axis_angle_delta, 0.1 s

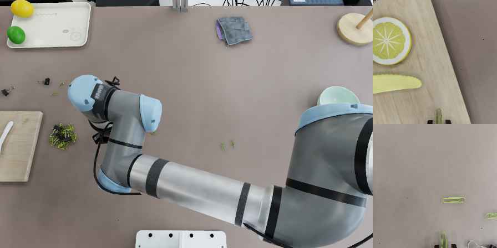R 414 202 22, 0 0 -100, 55 -84 0, 18. L 470 638 38, 0 0 -100, 94 -34 0, 18. Camera 181 -11 785, 34 -1 -94, -1 -100 1

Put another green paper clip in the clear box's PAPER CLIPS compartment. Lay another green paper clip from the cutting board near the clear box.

right position: 0.1 0.1 -0.9; gripper: 1.8
left position: 0.0 0.1 -0.8; rotation: 0.87 0.14 -0.46 0.1; gripper: 1.8
